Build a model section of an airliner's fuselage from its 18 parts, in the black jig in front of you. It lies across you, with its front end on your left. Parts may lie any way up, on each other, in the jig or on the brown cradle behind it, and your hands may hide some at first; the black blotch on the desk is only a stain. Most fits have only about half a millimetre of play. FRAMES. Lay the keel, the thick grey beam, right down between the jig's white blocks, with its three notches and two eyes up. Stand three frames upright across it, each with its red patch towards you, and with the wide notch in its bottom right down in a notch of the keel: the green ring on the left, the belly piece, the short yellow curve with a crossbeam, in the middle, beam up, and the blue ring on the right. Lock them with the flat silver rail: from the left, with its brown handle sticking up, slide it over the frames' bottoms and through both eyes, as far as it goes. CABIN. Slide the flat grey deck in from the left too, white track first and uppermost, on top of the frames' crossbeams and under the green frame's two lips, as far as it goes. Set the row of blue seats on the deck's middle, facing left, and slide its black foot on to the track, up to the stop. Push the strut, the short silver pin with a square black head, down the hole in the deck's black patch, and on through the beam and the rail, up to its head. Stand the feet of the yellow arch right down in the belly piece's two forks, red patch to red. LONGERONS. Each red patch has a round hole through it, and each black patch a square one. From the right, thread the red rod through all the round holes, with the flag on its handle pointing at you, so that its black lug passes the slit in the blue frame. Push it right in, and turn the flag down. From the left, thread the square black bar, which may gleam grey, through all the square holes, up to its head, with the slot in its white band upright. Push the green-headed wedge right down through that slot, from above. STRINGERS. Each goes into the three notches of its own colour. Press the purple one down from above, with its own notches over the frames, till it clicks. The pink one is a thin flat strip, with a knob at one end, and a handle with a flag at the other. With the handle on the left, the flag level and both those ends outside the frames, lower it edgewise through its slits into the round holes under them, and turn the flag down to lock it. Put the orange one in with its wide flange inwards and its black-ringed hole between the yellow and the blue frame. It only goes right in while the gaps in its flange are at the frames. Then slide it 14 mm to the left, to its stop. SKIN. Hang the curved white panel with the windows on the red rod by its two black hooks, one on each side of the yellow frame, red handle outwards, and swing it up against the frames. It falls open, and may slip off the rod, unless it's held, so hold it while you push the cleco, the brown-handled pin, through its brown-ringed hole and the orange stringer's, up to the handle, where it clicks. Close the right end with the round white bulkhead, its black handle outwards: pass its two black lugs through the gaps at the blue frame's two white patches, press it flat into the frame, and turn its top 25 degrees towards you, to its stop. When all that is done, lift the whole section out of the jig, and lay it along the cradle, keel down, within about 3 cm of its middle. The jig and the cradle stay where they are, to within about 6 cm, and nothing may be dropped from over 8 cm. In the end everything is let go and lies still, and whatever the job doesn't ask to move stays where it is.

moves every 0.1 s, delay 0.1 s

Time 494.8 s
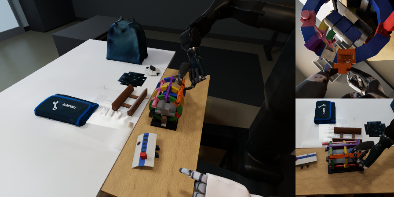C539 R532608398442534426568570479017e583547469 L521609304440549563429431486035e626621267

R500500500500500500490
hold
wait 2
R501500499
R501497499
